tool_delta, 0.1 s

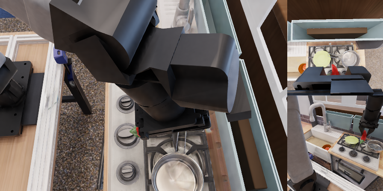R 26 388 135, 39 92 1, 4 0 -100, 19. Camera 506, 0 89 45, 100 0 0

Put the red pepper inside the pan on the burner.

R529537513502515498493
